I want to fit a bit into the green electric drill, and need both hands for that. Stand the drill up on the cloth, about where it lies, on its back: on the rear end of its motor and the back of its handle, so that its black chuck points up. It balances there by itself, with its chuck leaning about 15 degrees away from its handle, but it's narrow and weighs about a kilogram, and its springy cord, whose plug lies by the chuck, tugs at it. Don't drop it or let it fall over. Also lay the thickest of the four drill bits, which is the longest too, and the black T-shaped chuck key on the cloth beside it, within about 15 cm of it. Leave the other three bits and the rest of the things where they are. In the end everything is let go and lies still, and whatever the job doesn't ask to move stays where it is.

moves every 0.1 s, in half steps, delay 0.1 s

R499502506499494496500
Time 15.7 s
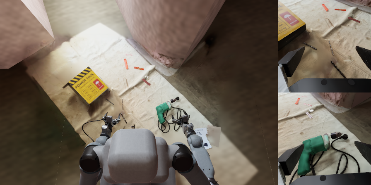C573 R575829308478558578596501527101e599739173 L444828309512556582599498486102e420753164

R497506509497486492500
R494512521496472486500
R493516529494462480500
R493520541494450473500
R491526544492440470500
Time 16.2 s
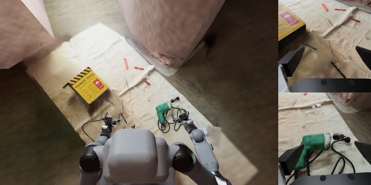C573 R573832314466566567584489553101e610738187 L444828309512556582599498486102e420753164

R493528548491436465500
R495528549491436465500
R493526550491438468500
R497526553491438465500
R495526554491436465500
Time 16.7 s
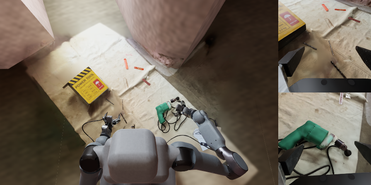C573 R571841325459585533527477594101e623740222 L444828309512556582599498486102e420753164

R493522558492438467500
R491520559493440468500
R487522557492438470500
R490518550492448474500
R493514543496458479500
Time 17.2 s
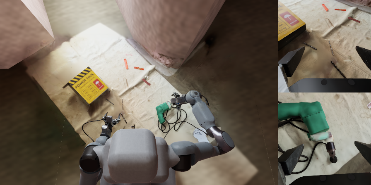C573 R569846337472596508473484595101e619750246 L444828309512556582599498486102e420753164

R497512528497470485500
R496510519496480491500
R501506509498492494500
R499502503e502492511
Re506490506
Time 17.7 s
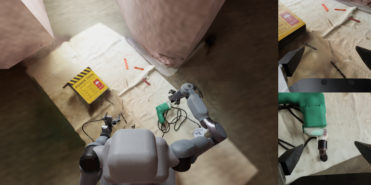C573 R569848341479598503457488590101e614753257 L444828309512556582599498486102e420753164

hold
hold
hold
R508514502500500500462
R518528505500502500462
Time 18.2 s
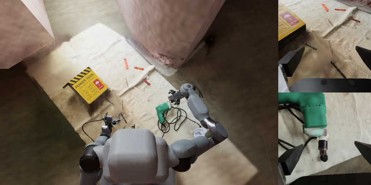C573 R569848341479598503457488590092e613753257 L444828309512556582599498486102e420753164

R534558504499504498471
R544578504498504497490
R546590500496506498500
R538588503496506498500
R522574504
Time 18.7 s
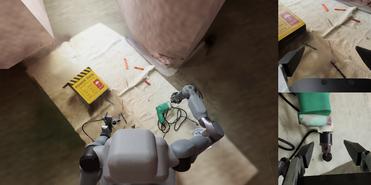C573 R578866343481598503460489591064e610757259 L444828309512556582599498486102e420753164

R508564504
R501544502
R501526497
R500510500
R498504501
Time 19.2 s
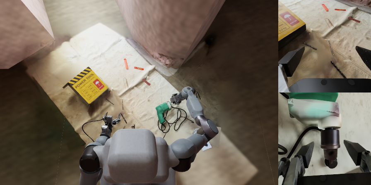C573 R579876344481598503461490592064e605760262 L444828309512556582599498486102e420753164

hold
hold
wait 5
R500500500500500500460
R500500500500500500460
R500500500500500500460
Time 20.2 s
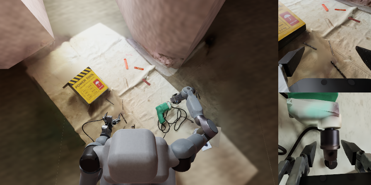C573 R579876344481598503461490591035e605761263 L444828309512556582599498486102e420753164

R500500500500500500464
R500500500500500500465
R500500500500500500465
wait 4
R496492498
R493482497499498498490
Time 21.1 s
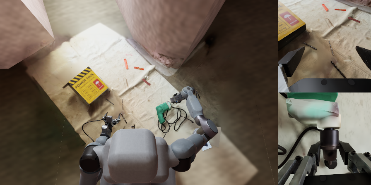C573 R579875344481598503461490591036e605760263 L444828309512556582599498486102e420753164

R481460493496496498490
R471440493495496496490
R453424495494496494490
R445416493494496494490
R433420494494496494490
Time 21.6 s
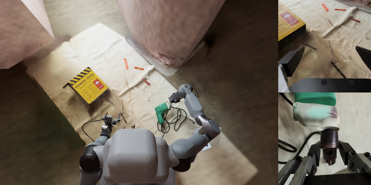C573 R572862341487599496459498591035e607758264 L444828309512556582599498486102e420753164

R431426491494498494490
R421434490492498496490e495482539
R414442490489498495490e488478554
R411452492486498493490
R406460496484500494490
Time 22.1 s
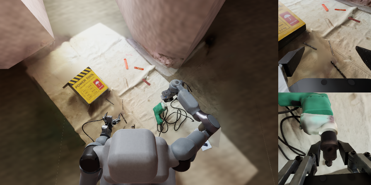C573 R555846338495599486459511591035e604753274 L444828309512556582599498486102e420753164

R405470498484502494490
R411478497484504491490e457444598
R424488498487502492490
R436494497490502492490
R443498495493504493490e457474551
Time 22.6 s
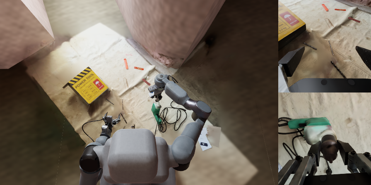C573 R533841337500596474463524590035e593747292 L444828309512556582599498486102e420753164

R447498492494502494490e458478542
R462500494
R473498496498502497490
R487498499e491484516
R493498500e499484510
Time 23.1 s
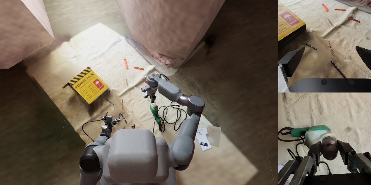C573 R524841335503595470465529589035e585743299 L444828309512556582599498486102e420753164

R501496502
R501496502
R501496502
R501496502
hold
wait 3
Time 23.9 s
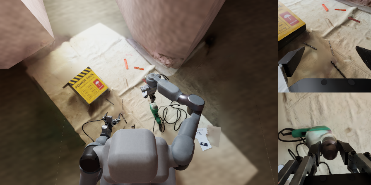C573 R524841335503596471465529589035e585742300 L444828309512556582599498486102e420753164

hold
hold
hold
R500500500501506502490
R501498497503510501490
R502498492506514501490
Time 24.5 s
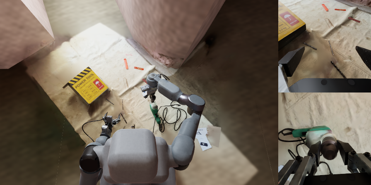C573 R525841336502596472469528591035e587741299 L444828309512556582599498486102e420753164

R501500487507516500490e529474497
R503500486508516502490e532468498
R507498488509512499490
R506498487509508499490
R499500484508504502490
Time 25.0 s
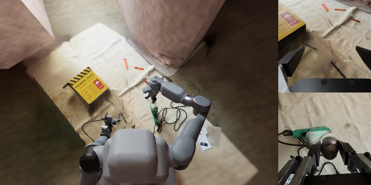C573 R526840332499598479482520596035e594737297 L444828309512556582599498486102e420753164

R497500485507500503490e520484494
R499500491507500503490e514480500
R499502496
hold
hold
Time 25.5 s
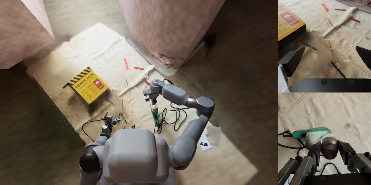C573 R526840331498598482482517597035e597735296 L444828309512556582599498486102e420753164

hold
hold
hold
hold
R500502500500498500540
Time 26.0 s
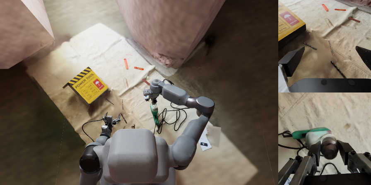C573 R526840331497598483482517597035e597735296 L444828309512556582599498486102e420753164

R500502500500498500540
R502502499499500498540
R502502499499500498522
R502502499499500498508
hold
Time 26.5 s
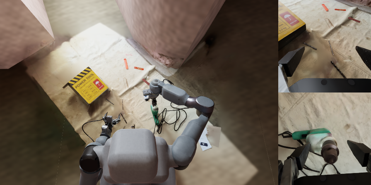C573 R525840331498598483482517597079e597735296 L444828309512556582599498486102e420753164

hold
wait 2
R504488502501498502500
R505476504501496504500
R511456509498494508500
R514440514497492509500
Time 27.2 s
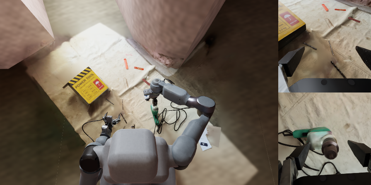C573 R527836331496598481478517596079e600732295 L444828309512556582599498486102e420753164

R540440524499490510500e534444494
R559448523499490510500e542440487
R590462526499494506500
R599472525499496506500
R604478526499496506500
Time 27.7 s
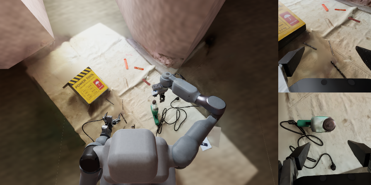C573 R543824337490597480469517594079e608722292 L444828309512556582599498486102e420753164

R598476524497496507500
R569480521e520468487
R548488518e511470495
R524496508
R511498502
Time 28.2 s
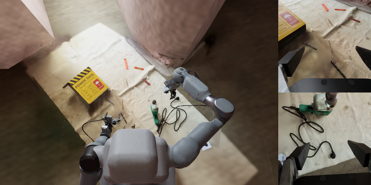C573 R559820341488597478467517593079e613716287 L444828309512556582599498486102e420753164

hold
hold
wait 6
L503506498494498499460
L505514497489494498460
L515522497478488496460e499526520
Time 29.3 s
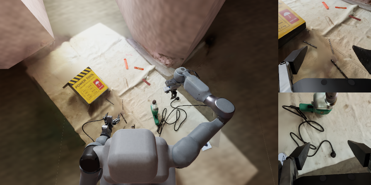C573 R559820341488597478467517593079e614716287 L444830308511560579599497488072e421756166

L521532496468484492460e502540532
L533536495460482491470
L533546492453476491483
L538546499452474489495e379576646
L535558491444478492500e374576678
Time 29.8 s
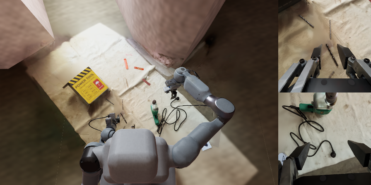C573 R559820341488597478467517593079e614716287 L451842305504586552598487514031e420770184

L537570480434474491500e425578687
L535576477427472491500e486580680
L536576478427472491500e534576665
L536572486428472490500e461534704
L528558496444476492500e411492702
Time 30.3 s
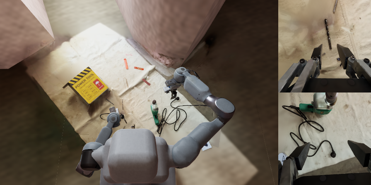C573 R559820341488597478467517593079e614716287 L462858299510600501590491542031e408781217

L496550498457482500500e420470664
L496536501473490503500
L502524499482494502500
L505512497490496499500e494494528
L496506501
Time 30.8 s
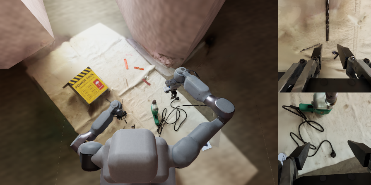C573 R559820341488597478467517593079e614716287 L463864298510598482587500550031e399779241

L496502498
hold
hold
L494516506
L488532515
L481560525e490488536
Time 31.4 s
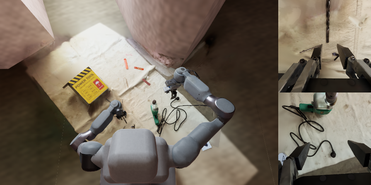C573 R559820341488597478467517593079e614716287 L461867300510598482586500550031e399778244

L482580527e493488548
L477576513
L487564499
L501538494
L501520497e492490520
